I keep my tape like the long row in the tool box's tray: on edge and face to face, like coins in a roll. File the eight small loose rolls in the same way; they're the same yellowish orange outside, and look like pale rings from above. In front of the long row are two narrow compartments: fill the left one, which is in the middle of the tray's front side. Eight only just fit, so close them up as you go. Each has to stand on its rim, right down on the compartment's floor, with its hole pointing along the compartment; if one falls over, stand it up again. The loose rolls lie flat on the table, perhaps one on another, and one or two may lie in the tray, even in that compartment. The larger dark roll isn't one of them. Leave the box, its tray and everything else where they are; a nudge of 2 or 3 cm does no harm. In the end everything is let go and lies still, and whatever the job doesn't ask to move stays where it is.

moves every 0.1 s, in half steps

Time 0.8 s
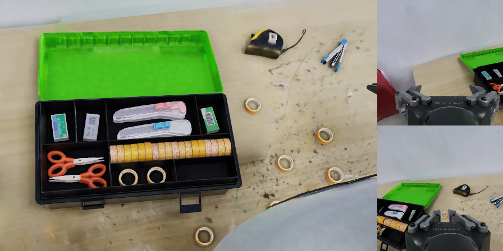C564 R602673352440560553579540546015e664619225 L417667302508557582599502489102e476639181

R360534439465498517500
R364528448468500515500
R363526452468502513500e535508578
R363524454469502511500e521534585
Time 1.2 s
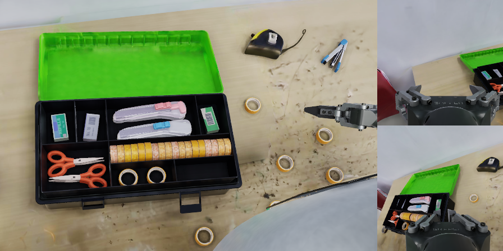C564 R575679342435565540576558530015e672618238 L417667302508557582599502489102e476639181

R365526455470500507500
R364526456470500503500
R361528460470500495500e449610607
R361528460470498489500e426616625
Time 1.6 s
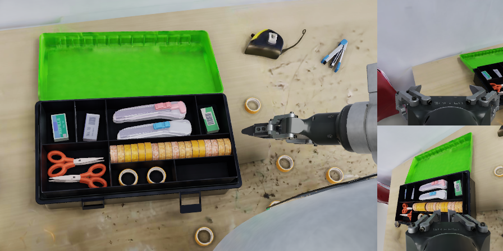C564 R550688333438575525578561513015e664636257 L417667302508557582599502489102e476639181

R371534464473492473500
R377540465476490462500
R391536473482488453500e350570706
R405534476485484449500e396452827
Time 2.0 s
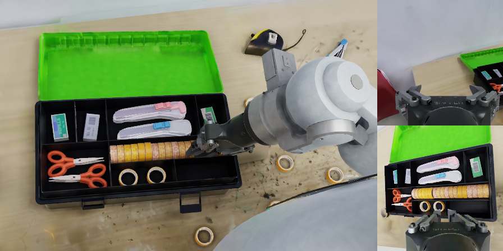C564 R527696325460592506592539508015e637652291 L417667302508557582599502489102e476639181

R442534495494480447500
R475542509500480438500e364312807
R490534518506484446500e357334713
R495526530509486459500e371374624
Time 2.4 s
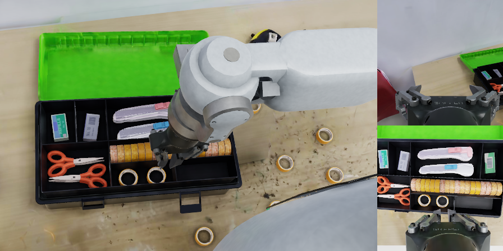C564 R520702322492600499598508518015e616628340 L417667302508557582599502489102e476639181

R497514520504492481500
R501506515503500495500
R503502503
hold
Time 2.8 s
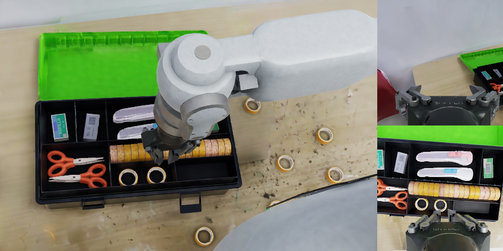C564 R520703324498600501598502520015e609622345 L417667302508557582599502489102e476639181

hold
R504508501
R506516499
R509534496e495480511
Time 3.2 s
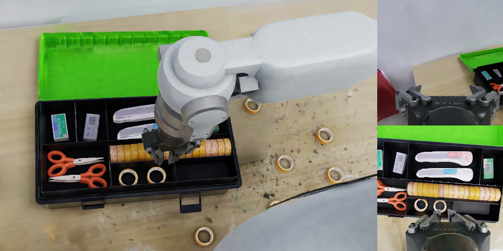C564 R520705323497600501598503520015e609622345 L417667302508557582599502489102e476639181

R510548494e493478513 Le492486488
R509552504 Le491482486
R504554501
R503542497 L533502508502492490460
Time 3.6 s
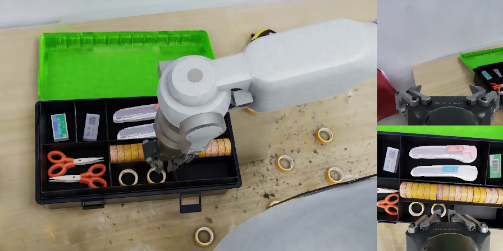C564 R521715324497600501598502520015e608620346 L417667302508557582600501490097e477638180

R503528495e489494504 L566504515505484479460
R500512498500498500484e488484509 L601502525507480469460
R501502504500498498484 L615500528508478465460e596496485
R500498502500500498493 L630500532509476461468e610486484
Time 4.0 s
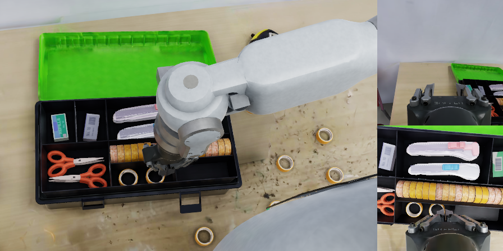C564 R521717323498600501598502520003e607619347 L437669306507551585597477506041e495639179

L636508525505474460481
R500486500 L639504530506474458494
R500472500 L639504530504476458500e545416439
R498440500e502466517 L640510524500480457500e506408430
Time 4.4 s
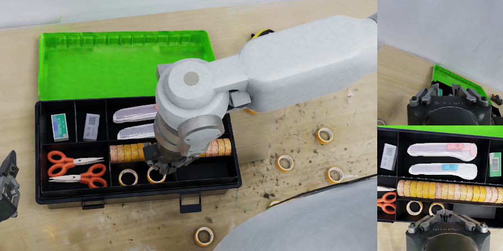C564 R522714323499600501598501520003e609617348 L463671313504546589583449523029e512631173

R496416501e503454521 L643514521496484456500
R510422509496496526497 L641514522493486457500
R528442511489494547497 L638512524493486457500e491468477
R561468512484494550497 L641516522489494458500e484490490
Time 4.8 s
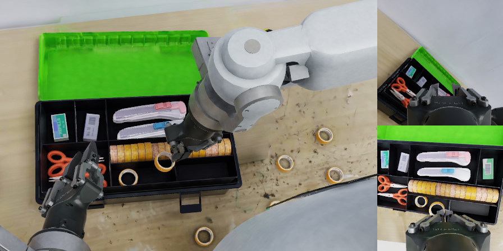C564 R524700325477597495594524523003e628610346 L491674318509548587561428533029e513623168

R562480508484492552497 L641520520485500458500
R572492508484494550497e683480390 L636518523480512463500
R571492512484496550497e649478387 L637524521475524466500e470580551
R567496511484498542497 L612524520472538477500e359606568
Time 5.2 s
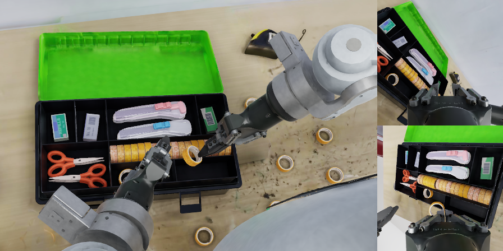C564 R536696326442580482576560525003e662604327 L519678324533555577545420539029e506634177

R567500520488498534497 L594530511471548485500
R552500516493500521497 L567530505474554496500
R544506514496502507497 L553532500475554502500e293554651
R517500506 L535536498478552507500e311520660
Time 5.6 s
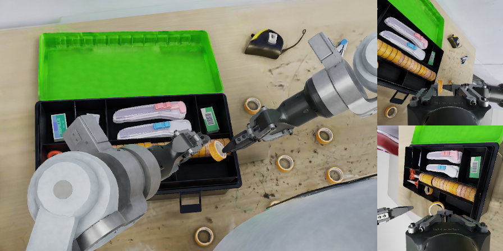C564 R545696328432570478566571523003e671600318 L534681327560564548556424533029e466651204

R507502506 L528534496480550508500
Re495484513 L515534495484540509500
Re494482515 L507528495486532507500e399460616
L503522488489518504500e436468563
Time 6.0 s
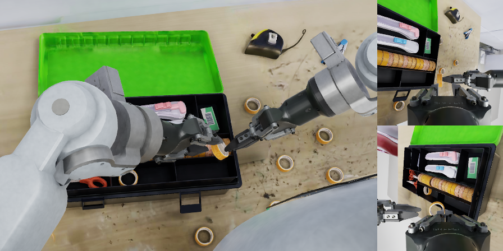C564 R545696328432570478566571523003e671598319 L538684328567569526566428522029e444648230

L494518492495504505500
L500514484
L499510487
L499508485
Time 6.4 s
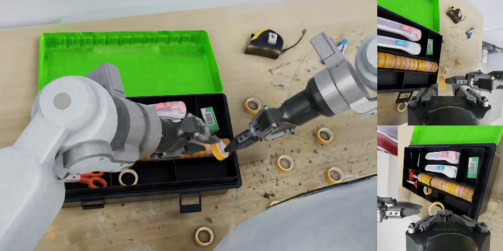C564 R545696328432570478566571523003e671598319 L538685328566570525567429522029e442647232

L499508485
L498506489
L499504494
L501502496
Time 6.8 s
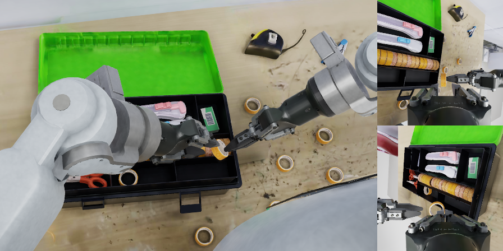C564 R545696328432570478566572523003e670598319 L538686327566571524567430523029e441647232

hold
hold
hold
L505510503
L512520509
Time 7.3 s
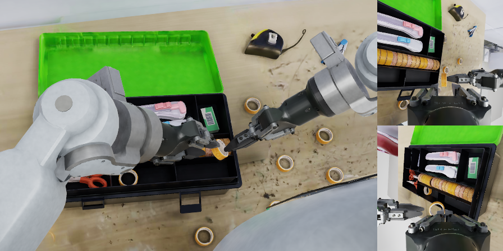C564 R545696328432570478566572523003e670598319 L538687327566571524567430523029e442647232

L514522509e484490523
L512518509e471480528
Re495486511 L503512507
Re495482513 L502506502
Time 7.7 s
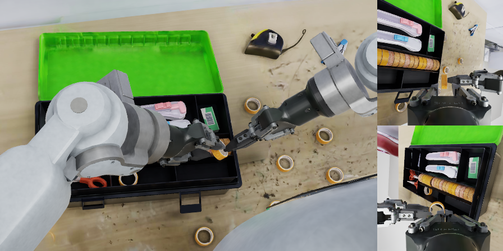C564 R545696328432570478566572522003e670597320 L541690328567571523567429523029e439645235

L499502504500500500478e469474520
L499502504500500500478e459466527
L495502505502500502486
L499500504
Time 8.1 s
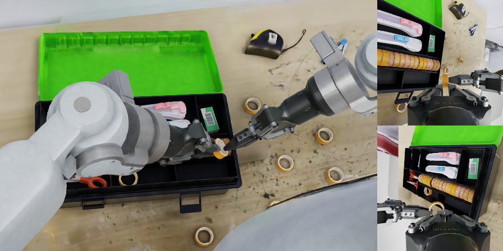C564 R545696329432570478566572523003e670596321 L541691328566571523567430523012e435641238

R504500499498500500519
R504498499498500500519 L497498503
R511490505500500500515e503476503 L487506501e465466519
R519480508e509468498 L483516494498500502490e459458517
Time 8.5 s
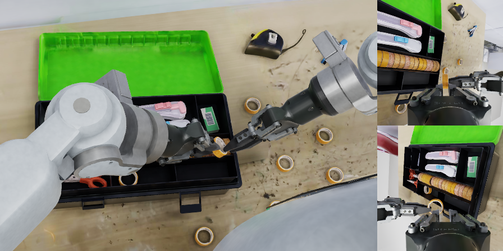C564 R547695329432570477566572522020e671594320 L540691328567571524567429523012e432639240

R544476514 L467522490494504517490
R564476515 L463516490493508531490
R578488518 L461506493493514541490
R580498518 L463502491490516545490e499482600
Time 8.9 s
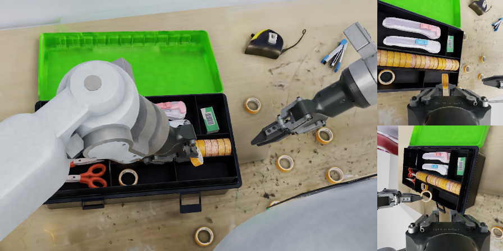C564 R558691330432569477566572523021e676588314 L532695326551584516581447523012e430636248

R562504514 L462502495489516547490e503474613
R540502511 L456506494491516549490
R517500506 L460510495491512541490
R507500504 L463514493492510535490e501448595
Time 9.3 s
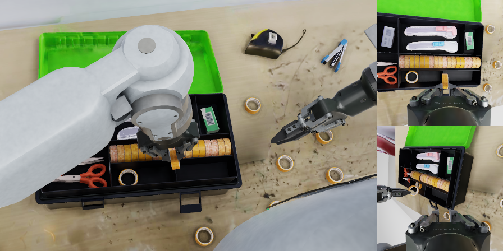C564 R567692332432570478566572522021e679586309 L523696324519598504597481516012e434633270

L472520496495506521490e484438568
Re496486509 L477524501498504510490
Re496486509 L486520497
R497498503 L492508500e493488505
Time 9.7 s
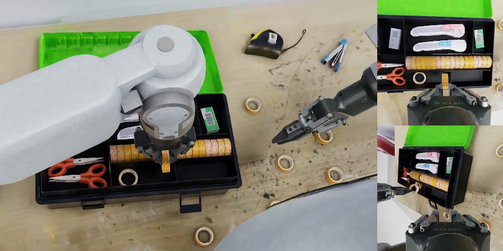C564 R567692332432570478566571522021e679585310 L521699324512599502598487513012e432627278

L496504499e493488505
L494502501
L494502499
L494502499
